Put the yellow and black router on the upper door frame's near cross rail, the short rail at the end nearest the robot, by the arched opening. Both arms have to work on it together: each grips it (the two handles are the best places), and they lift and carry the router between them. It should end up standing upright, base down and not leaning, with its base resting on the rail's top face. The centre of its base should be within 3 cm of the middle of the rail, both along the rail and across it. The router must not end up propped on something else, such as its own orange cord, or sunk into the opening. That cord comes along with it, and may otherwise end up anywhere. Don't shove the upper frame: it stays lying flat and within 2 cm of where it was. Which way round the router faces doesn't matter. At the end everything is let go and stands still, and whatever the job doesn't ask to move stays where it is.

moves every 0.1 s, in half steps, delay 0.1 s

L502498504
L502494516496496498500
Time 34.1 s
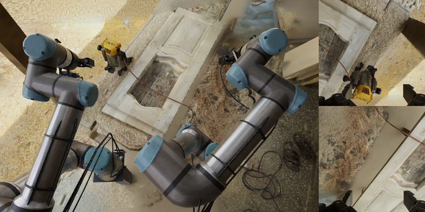C562 R586664394499588547400501497087 L414664388498587549400501494088

L504486539494490495500
L508478565491482491500
L511474594485474488500
L512474624481466486500
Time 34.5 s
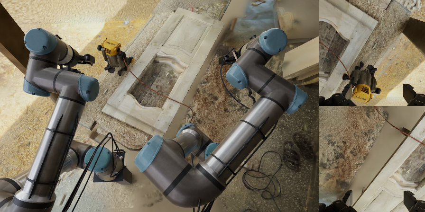C562 R586664394499588547400501497087 L415662393497589546401503489088

L513482654477460484500
L510494684476454482500
L505512710472448479500
L497536729470444479500
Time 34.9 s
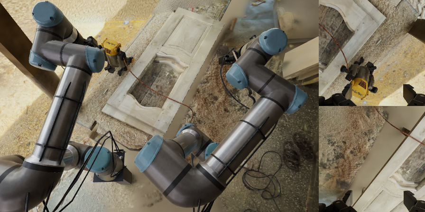C562 R586664394499588547400501497087 L417660415496593536405508469088

L490562744470440479500
L489558690476452484500
L481582695476450484500
L473606696476448484500
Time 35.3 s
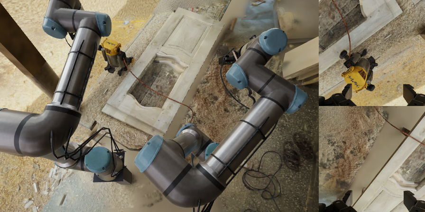C562 R586664394499588547400501497087 L416666438497597525414510450088

L463636709472444483500
L468614666477456488500
L460636665477454488500
L454652656477452488500
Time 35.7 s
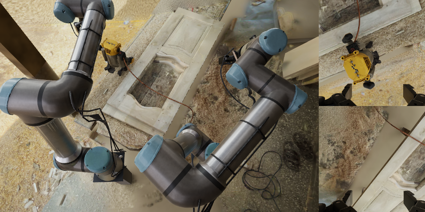C562 R586664394499588547400501497087 L412680461499599515427509433088

L446674655475450487500
L443686647475448487500
L443686629477452490500
L447672607479458492500
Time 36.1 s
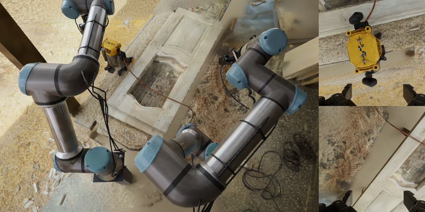C562 R586664394499588547400501497087 L406700479502600505443505418088

L456646582482466494500
L466610557486474495500
L478572536492484497500
L486542519496490498500
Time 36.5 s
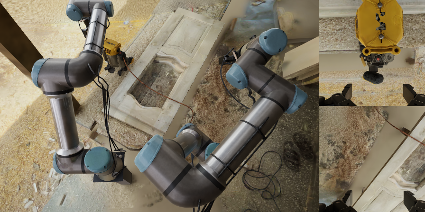C562 R586664394499588547400501497087 L401716489504600498454501411088

L493522509
L495512506
L498506504
L498504502
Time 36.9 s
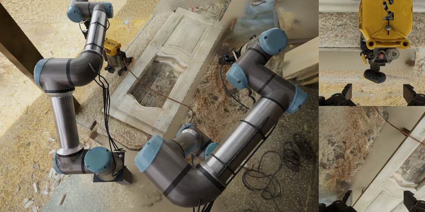C562 R586664394499588547400501497087 L400719490505600498456500410088

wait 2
R499500510500498500500
R492502537502490500500
R480506582504478500500
R456514638508462501500
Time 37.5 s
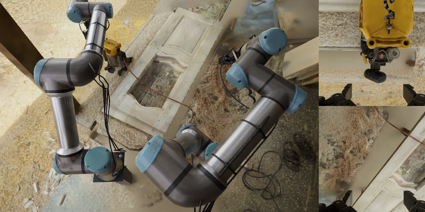C562 R585664396498588548400501495087 L400719490505600498456500410088

R421528693510448503500
R372552739512434503500
R386548698510446503500
R336572717512438505500
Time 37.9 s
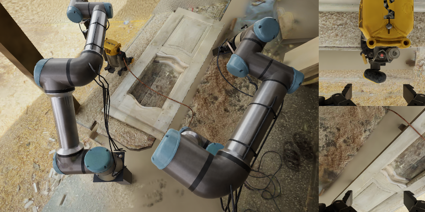C562 R576668420487586549404501473087 L400719490505600498456500410088

R368558658508454505500
R308588678510444505500
R344570631508458505500
R274606650510446505500
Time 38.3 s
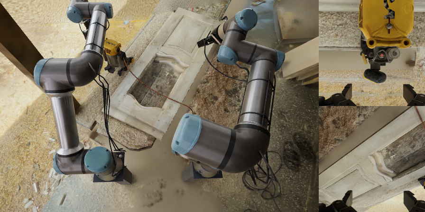C562 R558676441474584548412500453087 L400719490505600498456500410088

R318586611508458505500
R245622619507446507500
R299598585506458505500
R231634580507448507500
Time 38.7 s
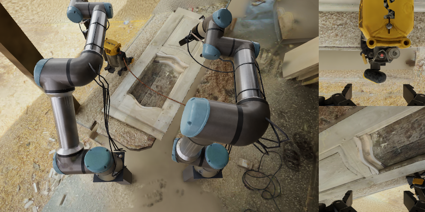C562 R533688455463582545423500436087 L400719490505600498456500410088

R290604554505460507500
R233636540505452507500
R295606524505464507500
R254630508505456507500
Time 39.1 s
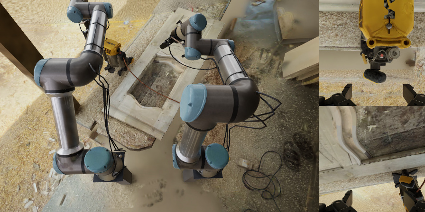C562 R504703462453580539436500423087 L400719490505600498456500410088

R313600500504468504500
R291616483503464506500
R298614472503466506500
R326600471504470504500
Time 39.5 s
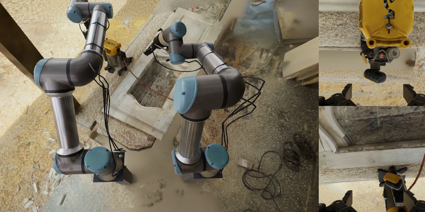C562 R480716462446578533448500415087 L400719490505600498456500410088

R374572475502478504500
R421546484502486502500
R457524492500492502500
R478512496
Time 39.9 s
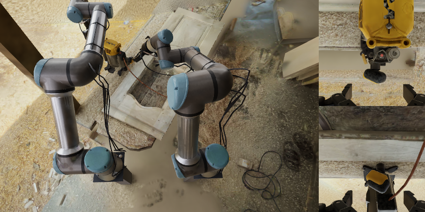C562 R465724459442577528455500410087 L400719490505600498456500410088

R490506499
R494502499
hold
hold
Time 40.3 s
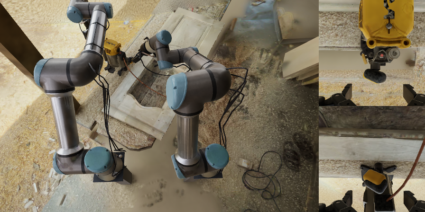C562 R464725459442577528456499410087 L400719490505600498456500410088

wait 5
R496508504 L502512502
R489516507 L504524502
R485524511 L504534504
R485524513 L506540503
R482526514 L506544503
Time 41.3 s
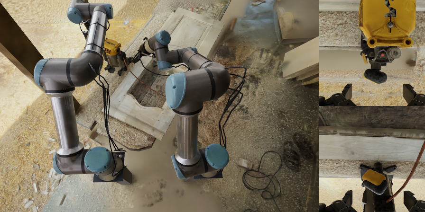C562 R462727459442577527457499410087 L400722490505600498456501410088

R481528514 L506546501
R479530514 L504550500
R481526512 L504544500
R479528512 L504546500
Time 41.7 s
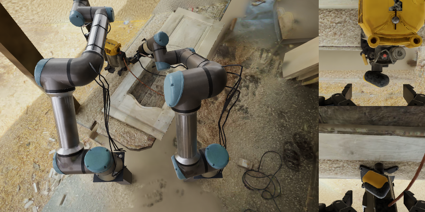C562 R460731461442577527457499410087 L400727490505600498456501410088

R479528514 L504548498
R479530514 L504550498
R481526512 L504546498
R481528512 L504546498
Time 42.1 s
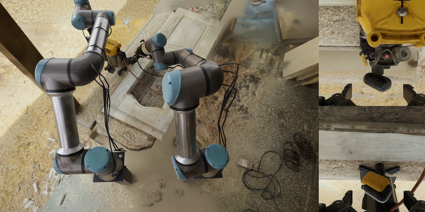C562 R457734462442577527457499410087 L401732490505600498456501410088

R479528512 L504548498
R483522510 L502538498
R487518507502502498494 L502530498498500500495
R491512505502502498494 L502524498498500500495
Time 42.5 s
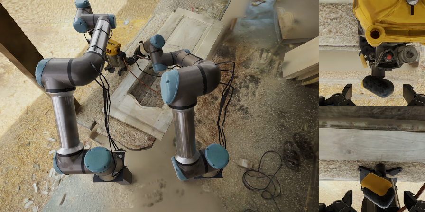C562 R455737464442577527457499410087 L401736490505600498456500410088

R494508503502502498487 L502518498498500500488
R496506504500502500487 L502514498500500500488
R498504504500500500486 L502510500500500500483
R498504504500500500487 L502510500500500500487
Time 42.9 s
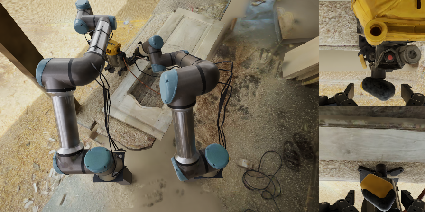C562 R454738464442577528456500410075 L401738490505600498456500410080

R500502502500500500488 L502506500500500500484
R498502502500500500490 L502506500500500500489
R500502500500500500460 L502506498500500500460
R500500500500500500460 L500506498500500500460
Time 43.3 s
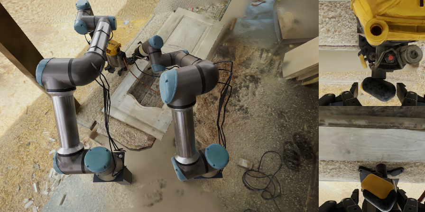C562 R454738464442577528456500410064 L401738490505600498456500410068

R500500500500500500460 L500506498498500500460
R500500500500500500460 L500504498498500500460
R500500500500500500460 L500504498498500500460
R500500500500500500460 L500504498498500500460
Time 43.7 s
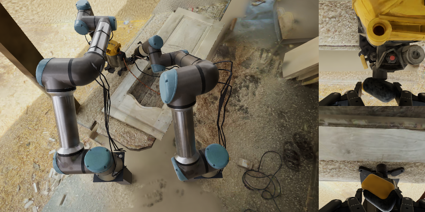C562 R454738464442577528456500410057 L401739490505600498456500410058

R500500500500500500460 L500504498498500500460
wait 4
R500490500 L500492498
R500480500 L500482498
R500468500 L500470498
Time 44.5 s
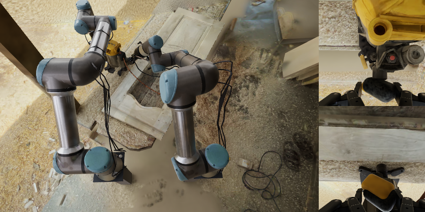C562 R454738464442577528456499410057 L401738490505600497456499410058

R500456500 L500458498
R500444502 L500448502
R500442504 L500446504
R500440504 L500442504
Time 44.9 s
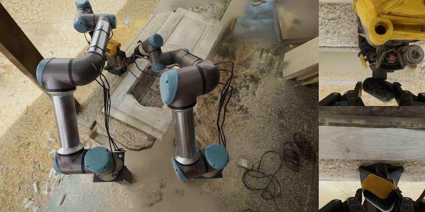C562 R454735464443577527456499410057 L401735490505600496456498410058

R500438504 L500442504
R500438504 L500440504
R500436504 L500438504
R500446504 L500448504
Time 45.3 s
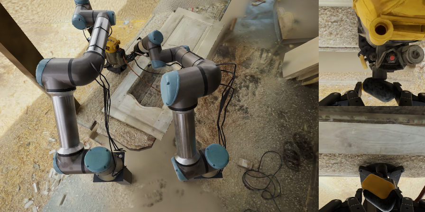C562 R454730464443577527456499410057 L401730490505600496456498410058

R500446504 L500448502
R500446502 L500446502
R500442502 L500442502
R500450502 L500450502
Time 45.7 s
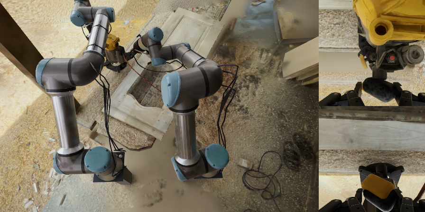C562 R454725464443577527456499410057 L401725490505600496456498410058

R500460502 L500460502
R500470504 L500472502
R500478504 L500478504
R500482504 L500484504
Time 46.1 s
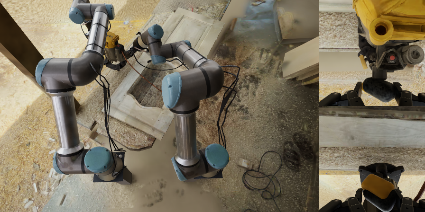C562 R454721464443577527456499410057 L401722490505600496456499410058

R500488502 L500488502
R500490502 L500492502
R500492502 L500494502
R500492502 L500494502
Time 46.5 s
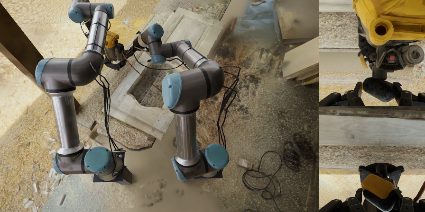C562 R454721464443577527456499410057 L401721490505600496456499410058

R500494502 L500494502
R500494502 L500494502
R500494502 L500496502
R500494502
R500496502
hold
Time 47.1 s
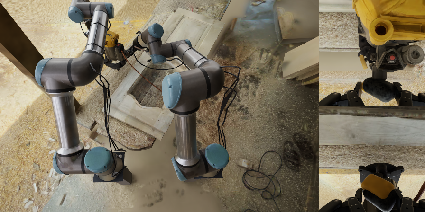C562 R454720464442577528456500410057 L401720490505600497456500410058

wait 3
R505498488 L505502488
R510498477 L510502477
R515500467 L515502467
R515500467 L517500468
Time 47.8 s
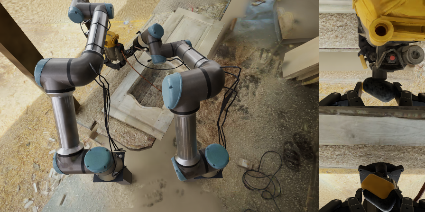C562 R455720463442577528456500410057 L402720489505600497456500410058

R518502464 L518500464
R520502462 L520500462
R520502460 L520500458
R522502458 L522500456
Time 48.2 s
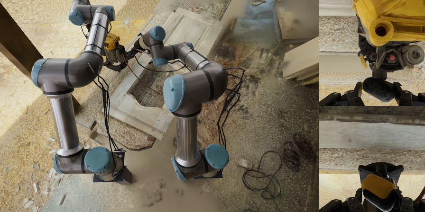C562 R457720458442577528456500410057 L404720484505600497456500410058

R522502456 L522500456
R520502462 L520500462
R520502462 L520500462
R520502462 L520500462
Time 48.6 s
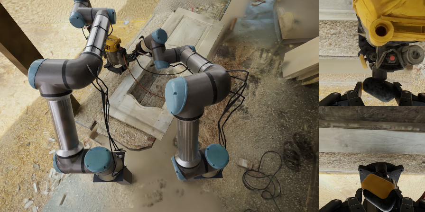C562 R459719454442577528456500410057 L406720480505600497456500410058

R520502460 L522502458
R522502456 L522502456
R522502456 L523502454
R520502462 L520500462
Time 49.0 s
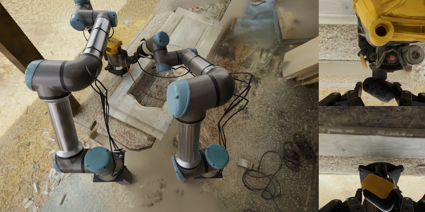C562 R462719448442577528456500410057 L409720474505600497456500410058

R520502462 L520500462
R520502462 L520500462
R520502460 L520500460
R522502458 L522500458
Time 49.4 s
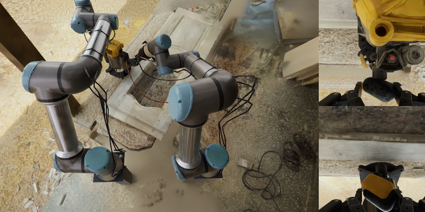C562 R464719443442577528456500410057 L411720469505600497456500410058

R522502456 L522502456
R520504462 L520502462
R520504462 L520502462
R520504462 L520502462
